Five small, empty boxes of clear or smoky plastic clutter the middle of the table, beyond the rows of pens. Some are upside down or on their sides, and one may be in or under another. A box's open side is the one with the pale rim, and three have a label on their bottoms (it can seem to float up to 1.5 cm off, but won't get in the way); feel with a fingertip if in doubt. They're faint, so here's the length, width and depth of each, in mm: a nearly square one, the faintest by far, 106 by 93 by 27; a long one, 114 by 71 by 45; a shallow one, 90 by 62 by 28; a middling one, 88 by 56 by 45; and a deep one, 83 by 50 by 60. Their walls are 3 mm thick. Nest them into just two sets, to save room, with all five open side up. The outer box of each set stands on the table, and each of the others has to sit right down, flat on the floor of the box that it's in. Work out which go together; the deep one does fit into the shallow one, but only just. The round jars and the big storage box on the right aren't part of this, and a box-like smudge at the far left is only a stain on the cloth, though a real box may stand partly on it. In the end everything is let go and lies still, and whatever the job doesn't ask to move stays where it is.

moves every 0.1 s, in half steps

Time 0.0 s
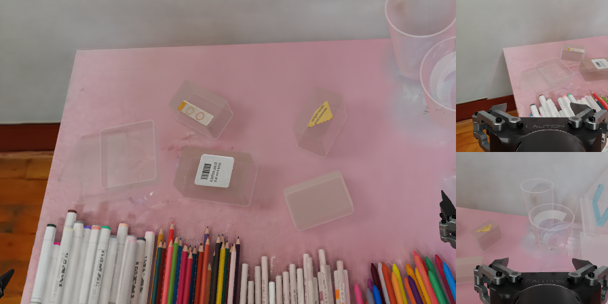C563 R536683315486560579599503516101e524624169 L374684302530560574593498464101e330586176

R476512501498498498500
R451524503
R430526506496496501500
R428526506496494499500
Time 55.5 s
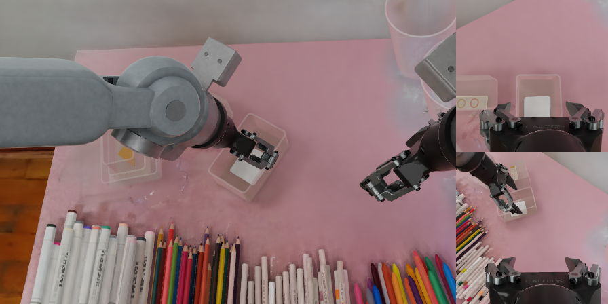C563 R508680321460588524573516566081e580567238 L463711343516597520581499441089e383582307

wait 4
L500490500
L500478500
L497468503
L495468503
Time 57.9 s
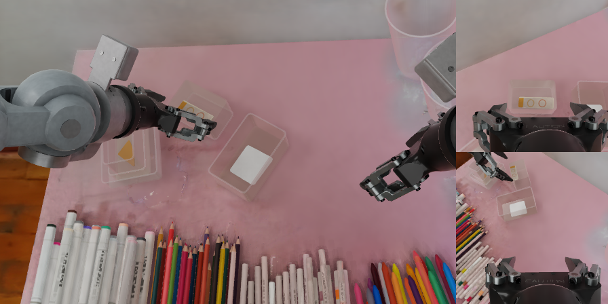C563 R508680321460588524573516566081e580567238 L440704359527587541583500445101e359578301

L484506512
L485506505
L491502506
L493502504
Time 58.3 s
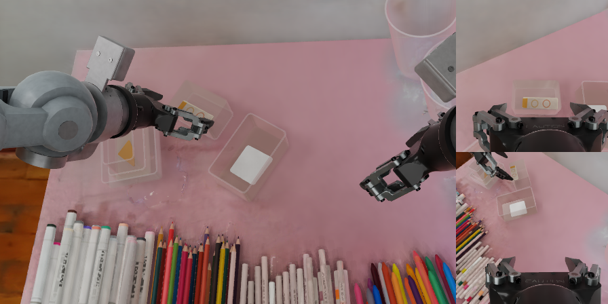C563 R508680321460588524573516566081e580567238 L439705360527587541583500445101e359578301

L492502502
L494500501
L494502501
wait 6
L503508503
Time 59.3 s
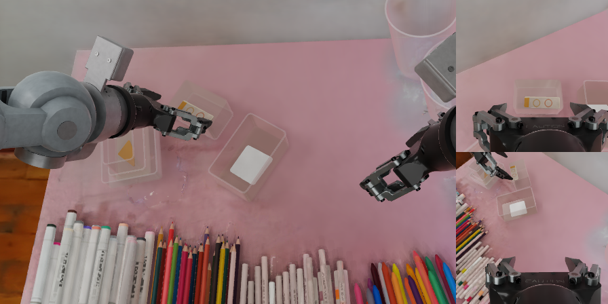C563 R508680321460588524573516566081e580567238 L438706361527587542583501445101e359578301

L506514509500502498500
L508516508
L504512509
L508512506
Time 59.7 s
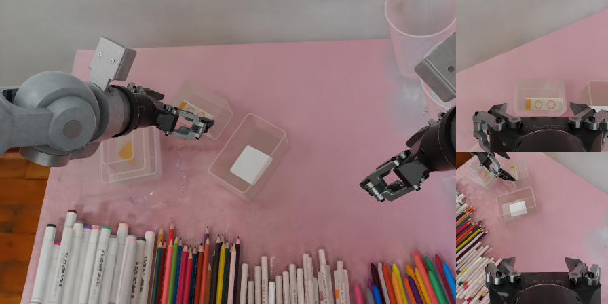C563 R508680321460588524573516566081e580567238 L439709362528587541583500444101e361580301

Re500484510 L510512506
Re499482513 L508514506
L508514508
L510512508
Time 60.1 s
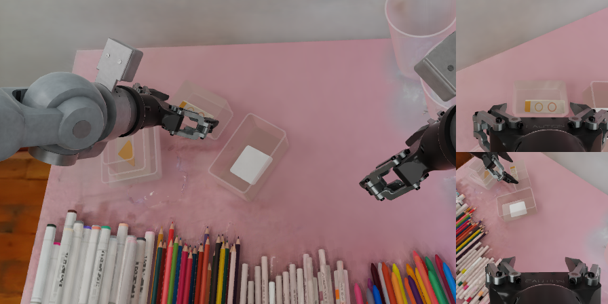C563 R508680321460588524573516566081e580566239 L440712363528587541583500444101e363582301

L510512508
L508508506502500500479
L505502505502500500479
Re498482511 L504500501500500500485
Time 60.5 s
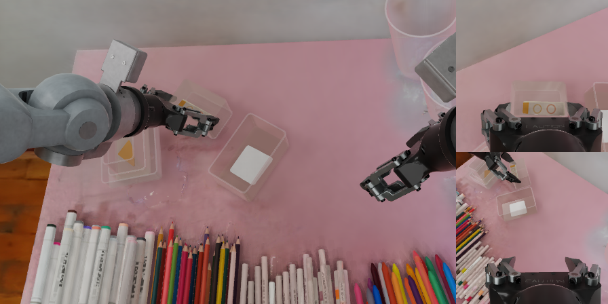C563 R508680320460588523573516566081e580565239 L440713364528586542583500444087e364584301

Re499480513 L504498501500500500493
L504478499500500500493
L504458499500500500493
L504456501495496487490
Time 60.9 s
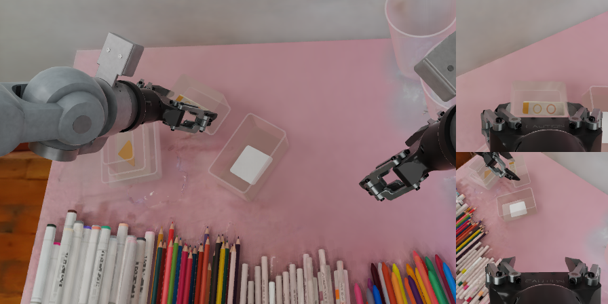C563 R508680321460588524573516566081e580563241 L441708364529586541583498444087e362581301

L503466495490494474490e447500475
R483500506497504507460 L493472495489492468504e439508467
R464502512495506515460e489498531 L492474494488490466500
R451506517489508525460e484506538 L496472493488490466490
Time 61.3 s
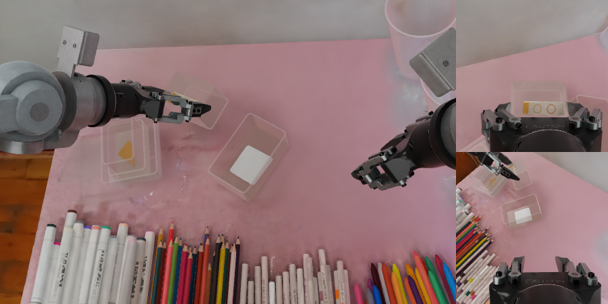C563 R503680322455586523574522564051e579563243 L440703363545582537583477449087e352581296

R451508519486512530469 L494472491487490468490
R448508526487514532481 L490470492489490468504
R443510521485514532491 L490470492488490466500
R438510526484514530500 L485474487489490468490
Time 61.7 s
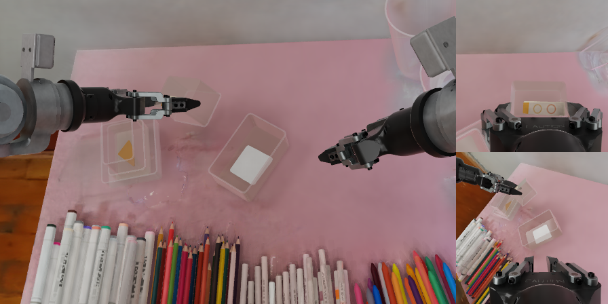C563 R489681326435574519570549552021e575570251 L439697359564570532576450459087e343583290

R438510526484514530500 L485472489489490468490
R465508516492508518500 L491482496494494481504e480514476
R469510515492508518500 L489484496494494483500e482516475
R446504523488512527500 L493472489489492472490
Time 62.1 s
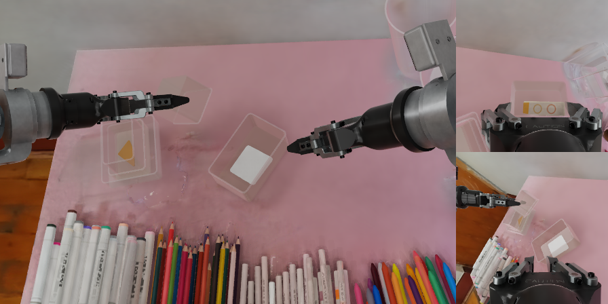C563 R478682331424562518563565542021e570577257 L438692357574559531567434466087e339585284

R458508516492508518500 L486486493492494481490
R462510515492508518500 L487484495494494481504
R448504524488512527500 L493470489491492471500
R458508514492508518500 L484488491492494483490
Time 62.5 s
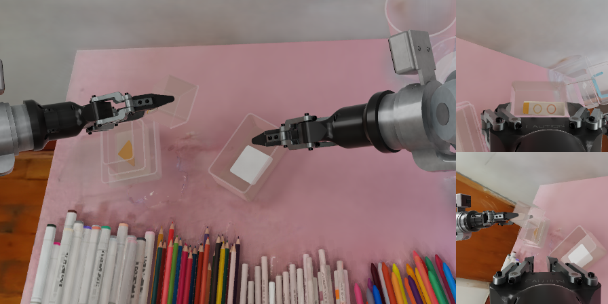C563 R469682334416551519554577534021e565584261 L436688355581549532557423473087e336587281

R463510517492508518500 L488484492492494481490
R446506524488512527500 L493468489491492469504
R458508514490508519500e470546505 L485488489492494481500
R466510512490508519500e469546501 L486488493492494481490
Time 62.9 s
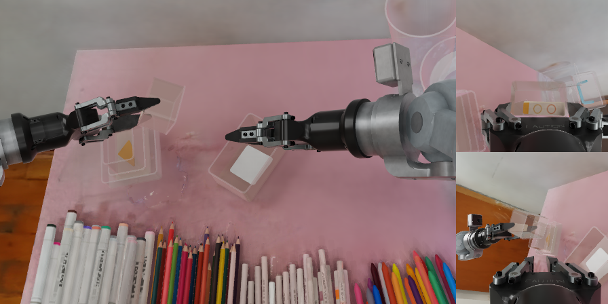C563 R459683337410538522542587524021e557594263 L434684352587537533544412481087e334590277

R454504525488514527500 L492470492491492469490
R437510520485512532500 L484478483487492468504
R449512518486512530500 L485478487487492470500e496528472
R475512516491510516500 L489484498494494483490e497522478
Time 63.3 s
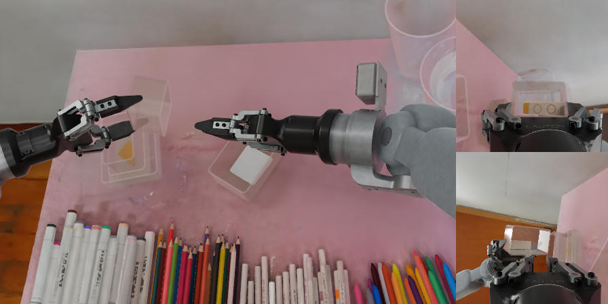C563 R448683341406520527524596513021e547605265 L432680349591520535525404490087e334594273

R480510511491508516500 L491488496494494483490
R475500516490508521500 L491478498493494479504
R469508509490508519500 L492490492492494481500
R487506507494506512500 L498488498497496486490
